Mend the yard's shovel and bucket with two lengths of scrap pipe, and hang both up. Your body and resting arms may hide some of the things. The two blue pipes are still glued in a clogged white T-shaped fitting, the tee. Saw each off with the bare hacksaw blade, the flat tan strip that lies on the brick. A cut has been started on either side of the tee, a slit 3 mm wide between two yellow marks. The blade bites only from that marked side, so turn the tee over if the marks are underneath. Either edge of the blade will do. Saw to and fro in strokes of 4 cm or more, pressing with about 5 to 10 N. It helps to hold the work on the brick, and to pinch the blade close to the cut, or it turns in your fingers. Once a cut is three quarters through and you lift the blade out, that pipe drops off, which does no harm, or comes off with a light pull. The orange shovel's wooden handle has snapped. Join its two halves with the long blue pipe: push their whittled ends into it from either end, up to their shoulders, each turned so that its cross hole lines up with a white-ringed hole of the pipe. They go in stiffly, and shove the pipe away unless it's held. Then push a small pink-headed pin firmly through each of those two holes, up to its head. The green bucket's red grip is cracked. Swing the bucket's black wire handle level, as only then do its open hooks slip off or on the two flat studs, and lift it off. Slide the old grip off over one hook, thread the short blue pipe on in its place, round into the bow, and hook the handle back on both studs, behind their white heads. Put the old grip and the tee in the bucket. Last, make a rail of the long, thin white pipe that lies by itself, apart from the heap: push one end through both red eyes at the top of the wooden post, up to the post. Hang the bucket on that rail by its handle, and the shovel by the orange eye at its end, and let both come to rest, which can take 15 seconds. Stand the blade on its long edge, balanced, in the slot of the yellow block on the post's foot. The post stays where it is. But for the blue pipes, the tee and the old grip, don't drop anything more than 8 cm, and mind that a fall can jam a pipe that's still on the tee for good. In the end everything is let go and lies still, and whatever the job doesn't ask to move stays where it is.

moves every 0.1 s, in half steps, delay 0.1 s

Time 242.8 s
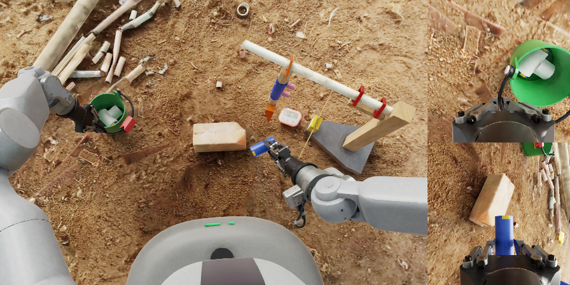C574 R540758318463572558458431559033e637645261 L415786335532594486518508598006e411649285

L497488508
L500484504
L502482502e479480492
L502482502e477480490
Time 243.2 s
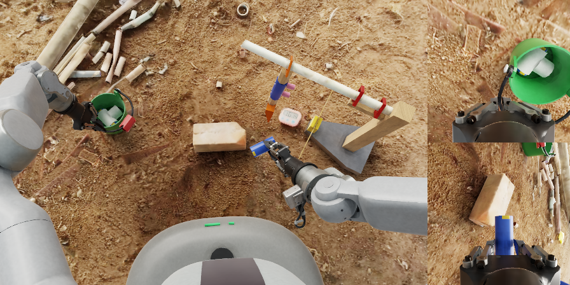C574 R540758318463572558458431559033e637645261 L414784335532594485519509598006e411650285

L508480505
L508464505
L506450502
L504464504
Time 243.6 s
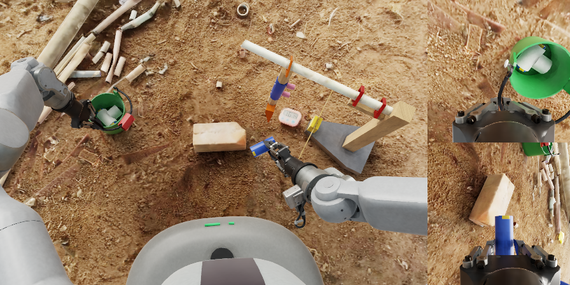C574 R540758318463572558458431559033e637645261 L415777336532594486519509598006e408646283

L506488500e488488493
L504502494e490500493
L504500498
L502500498
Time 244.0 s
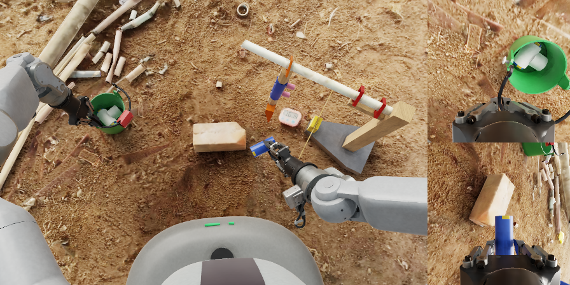C574 R540758318463572558458431559033e637645261 L415775336533593486519508598006e405642282

L502500498
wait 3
L515500491500484498495
L525498484498468498495
L534494477496464496495
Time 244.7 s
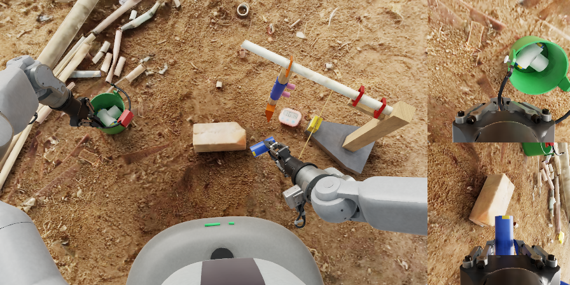C574 R540758318463572558458431559033e637645261 L416775335534593489507509599006e403640281

L538492479496464494495
L538492479496464494495
L536492479496464494495
L540492481498464494495
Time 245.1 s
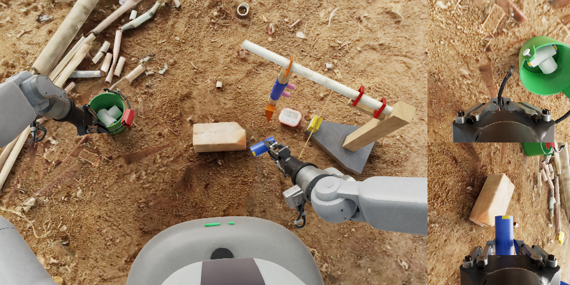C574 R540758318463572558458431559033e637645261 L422774331539592497480512597006e396635275

L538492481498464494495
L539492483497464492495
L537492489497464492495
L534492499495464492495
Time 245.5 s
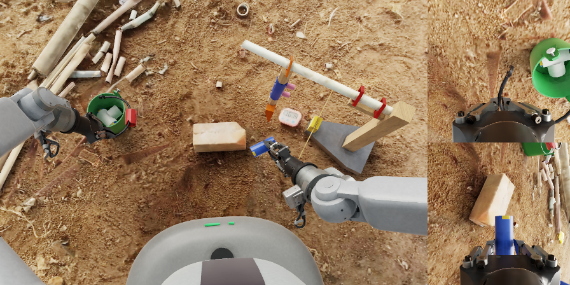C574 R540758318463572558458431559033e637645261 L428774328542590507455515588006e390633269

L536490507495466490495e478510472
L533490519495466488495e484516479
L531492520493466483495
L528492528495466484495
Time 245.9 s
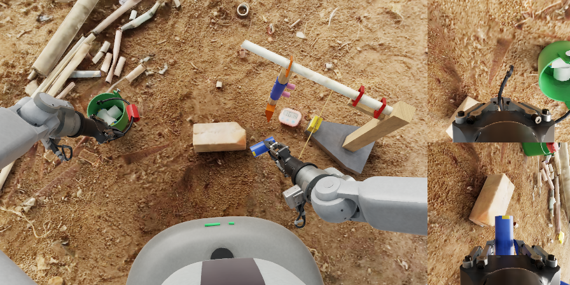C574 R540758318463572558458431559033e637645261 L436771330548587513436524573006e387635265

L522494532495466486495
L520492532493468485495
L519490534493468483495
L506484529494476479495
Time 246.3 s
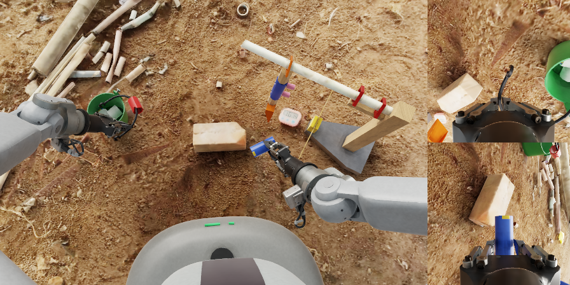C574 R540758318463572558458431559033e637645261 L441769337554581522424536554006e386638264

L494482520496482474495
L479478518496486474495
L475478514496488474495
L477476518498488472495
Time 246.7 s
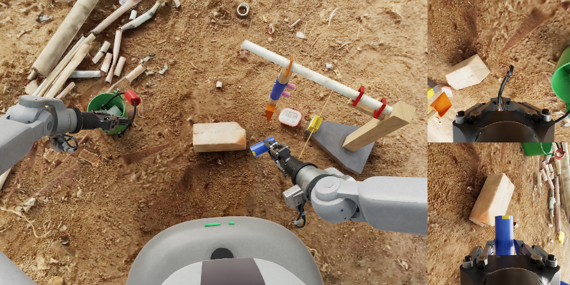C574 R540758318463572558458431559033e637645261 L440765339567570525428554545006e386643263

L477476516498490472495
L475478516496490472495
L476476520498490472495
L481490513499494486495
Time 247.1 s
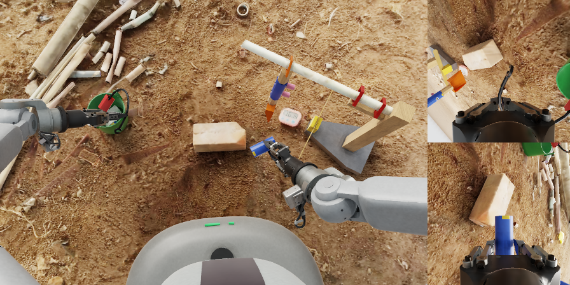C574 R540758318463572558458431559033e637645261 L436759342580553528440570538006e387648262

L487502507
L500498506
L504498502
hold
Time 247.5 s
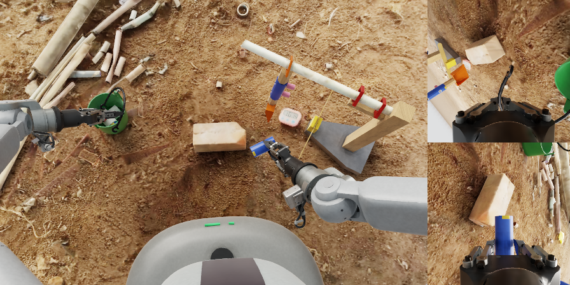C574 R540758318463572558458431559033e637645261 L435759342580553529440570538006e388650263

hold
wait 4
R482494501496490498490 L500468500500502500495
R466488503492482495490 L500438498502504500495
R455482511494478494490 L500424500504506502495
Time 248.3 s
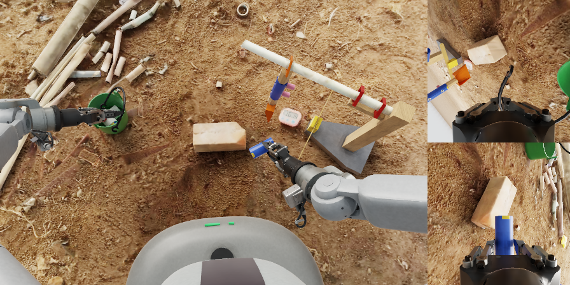C574 R537757318461575554454434559033e636644263 L435753343580553528440570539006e386647261

R471490506496486496490 L504458494
R462488503494480496490e486492519 L509476485504516504495
R446484502491470491490e477486532 L508488471505530508495
R431468517493466491490 L508482473507536509495
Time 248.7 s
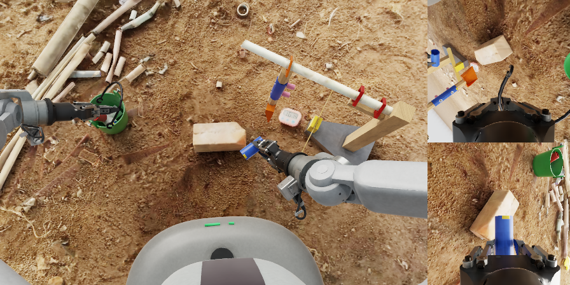C574 R529755318457580542441440554033e632640269 L437746339581555520443566548006e384640260

R429468517493466489490 L508488473509536511495
R429472511493466489490 L505494466509534511495
R427472510491464489490 L507494462507534511495
R429474511491464489490 L511496459507536511495
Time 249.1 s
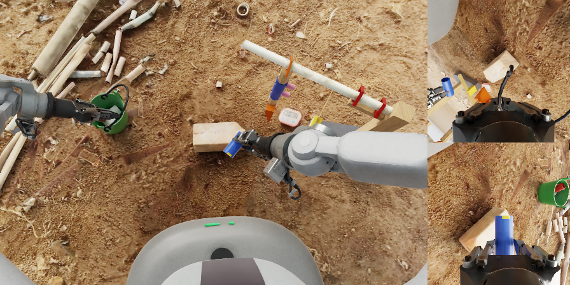C574 R515750318455586524425449542033e623635279 L438744332579561503453559566006e386637264

R429472515493466489490e438490551 L513494457507538509495
R429472511493466489490e434494549 L514496455507536509495
R425470510493466489490 L512496455507536511495e500482502
R427470510493466489490 L512494453507536511495
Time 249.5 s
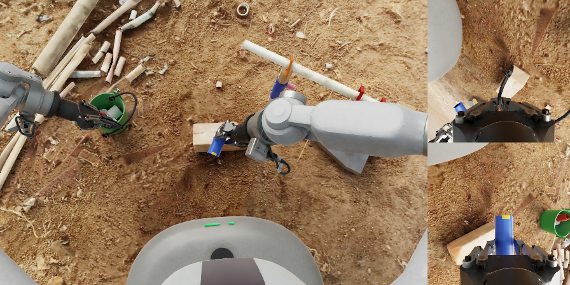C574 R502746319459591507412459525033e609632289 L439744323572568486468551580006e387633266

R427472510493466489490 L515490457508536507495
R429474511491466489490 L514492455507536509495
R427472512491466489490e405502537 L514496451507536511495
R427472512493466489490e403508531 L514494451509536509495
